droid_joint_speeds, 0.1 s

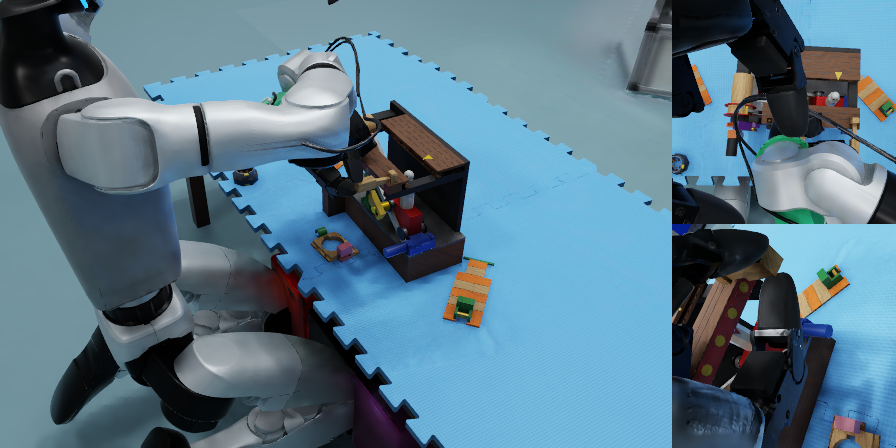R joints -79 -27 83 16 -28 -32 71, 290 -110 178, 22 -95 -23, -3 23 -97, 11, tips 8 78 123, 4 98 117, -42 46 51. L joints -122 37 -86 38 -49 44 -63, 287 -7 398, -62 -40 -67, -76 50 41, 51, tips -8 -57 130, -9 -116 125, -46 -48 60. Camera -94 -681 655, 41 67 -62, 85 -53 0

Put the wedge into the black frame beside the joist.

[-0.03, 0.05, 0.04, 0.13, -0.08, -0.13, -0.08, 1.00, 0.000, 0.000, 0.000, 0.000, 0.000, 0.000, 0.000, 0.000, 0.000, 0.00, 0.00, 0.00, 0.00, 0.00, 0.00, 0.00, 0.40, 0.000, 0.000, 0.000, 0.000, 0.000, 0.000, 0.000, 0.000, 0.000]
